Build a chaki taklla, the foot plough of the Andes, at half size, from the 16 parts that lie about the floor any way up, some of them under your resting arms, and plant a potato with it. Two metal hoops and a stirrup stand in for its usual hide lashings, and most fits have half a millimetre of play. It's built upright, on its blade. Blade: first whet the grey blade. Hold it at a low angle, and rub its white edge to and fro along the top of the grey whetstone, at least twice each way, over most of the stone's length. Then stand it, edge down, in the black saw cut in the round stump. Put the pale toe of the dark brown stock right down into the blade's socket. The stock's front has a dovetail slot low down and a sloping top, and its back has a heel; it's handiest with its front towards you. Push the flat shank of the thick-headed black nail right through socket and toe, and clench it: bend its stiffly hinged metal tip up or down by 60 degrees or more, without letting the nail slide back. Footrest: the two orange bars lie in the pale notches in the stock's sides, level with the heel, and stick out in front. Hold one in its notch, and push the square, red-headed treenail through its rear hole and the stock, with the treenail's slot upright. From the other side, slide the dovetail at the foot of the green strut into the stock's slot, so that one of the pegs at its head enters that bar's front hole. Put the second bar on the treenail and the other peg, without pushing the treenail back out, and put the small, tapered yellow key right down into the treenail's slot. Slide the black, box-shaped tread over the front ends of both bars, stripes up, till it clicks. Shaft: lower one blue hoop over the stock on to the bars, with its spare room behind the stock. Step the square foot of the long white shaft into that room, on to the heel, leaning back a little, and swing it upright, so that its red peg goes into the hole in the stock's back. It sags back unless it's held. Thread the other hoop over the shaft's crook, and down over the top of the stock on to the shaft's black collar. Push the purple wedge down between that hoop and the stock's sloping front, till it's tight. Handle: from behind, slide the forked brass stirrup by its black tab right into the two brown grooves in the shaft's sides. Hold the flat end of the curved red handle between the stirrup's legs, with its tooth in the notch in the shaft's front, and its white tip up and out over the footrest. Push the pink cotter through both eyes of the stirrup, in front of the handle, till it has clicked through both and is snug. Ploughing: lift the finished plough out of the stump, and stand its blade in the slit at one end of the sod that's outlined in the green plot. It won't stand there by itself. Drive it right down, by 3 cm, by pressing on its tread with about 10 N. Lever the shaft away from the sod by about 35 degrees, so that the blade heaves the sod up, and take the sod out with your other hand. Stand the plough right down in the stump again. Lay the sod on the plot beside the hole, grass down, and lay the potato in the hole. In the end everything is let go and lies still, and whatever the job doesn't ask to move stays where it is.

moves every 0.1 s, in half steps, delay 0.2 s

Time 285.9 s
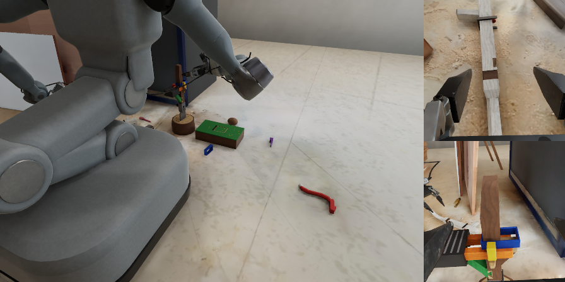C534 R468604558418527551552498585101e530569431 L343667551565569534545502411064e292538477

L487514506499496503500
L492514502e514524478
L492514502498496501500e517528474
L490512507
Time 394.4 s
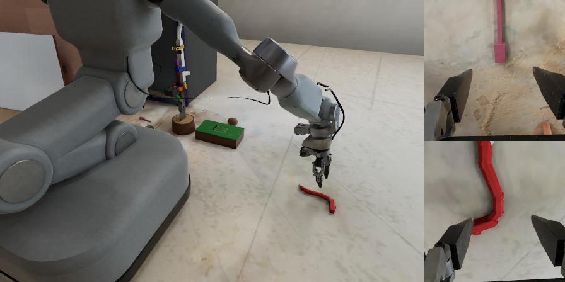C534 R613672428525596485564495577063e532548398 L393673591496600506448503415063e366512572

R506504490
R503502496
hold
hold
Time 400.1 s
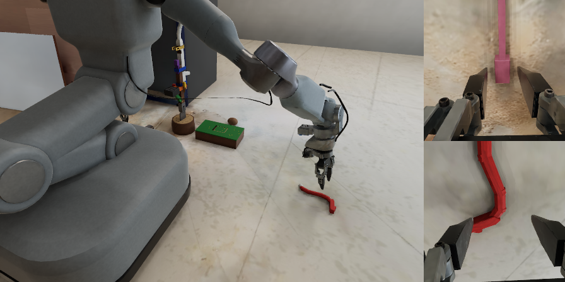C534 R615673426523596483566497575063e533550401 L374687570486599506498506400034e356526569

L504500500
L504500500
L504490500500500491500
L504480500499502483500
L495470498497502475514
L496468495498500468514
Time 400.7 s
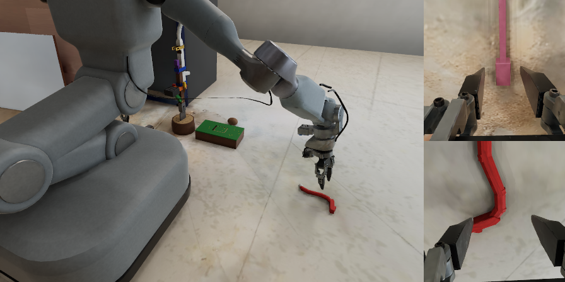C534 R615673426523596483566497575063e533550401 L375685570493600506497506400037e352524568

L487480495498500468510
L486492493498500468500
L483496497498500468500
L477498498498500468500
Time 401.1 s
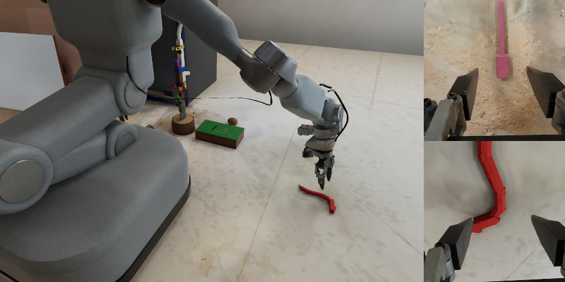C534 R615673426523596483566497575063e533550401 L375681570515599505498505400051e340519565

L475500499499500470500
L476502500499500470500
L480502500498500468500
L479502503501502469500
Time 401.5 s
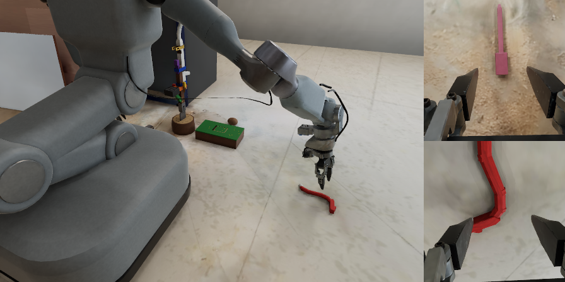C534 R615673426523596483566497575063e533550401 L373680569539592504498505400051e330521560

L477502502500502471500
L478502501499500474500
L482502504500500480500e474540468
L486504502500500487500e471534467
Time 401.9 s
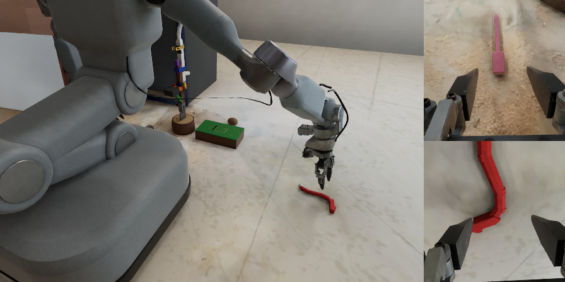C534 R615673426523596483566497575063e533550401 L370679569562578502499504400051e325530554

L493502508501498493500
L496502502
hold
hold
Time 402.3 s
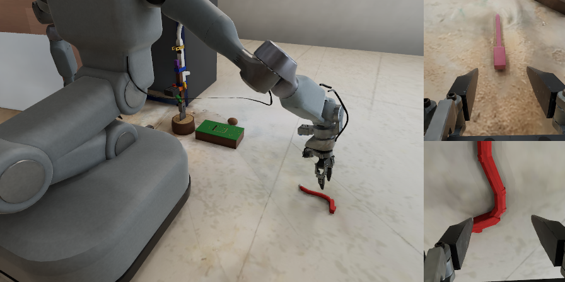C534 R615673426523596483566497575063e533550401 L368680569566575502499504400051e322535551

hold
R503526496499500503476
R506552493499502503476
R506562490499502503483
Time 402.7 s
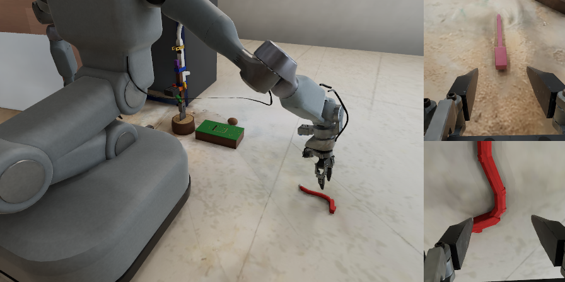C534 R615674426522596483566498575056e533552404 L368680569566575502499504400051e322535551

R512560488499502503495
R511534490
R505520491
R508516494
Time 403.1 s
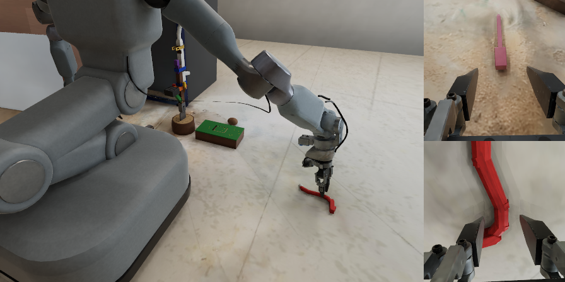C534 R616685425520596483566500575039e533558412 L368680569566575502499504400051e322535550

R502514499502500499461
R501504497500502500461
R501500497500500500474
R503498501500500500485
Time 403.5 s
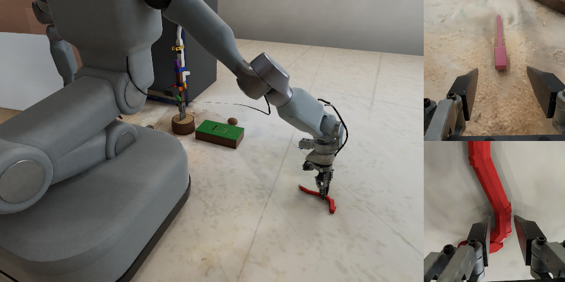C534 R617688424520596483567499575021e533560415 L368680569566575502499504400051e322535550

R501500502500500500485
R501500502500500500485
R500478500
R502454499
R509444500
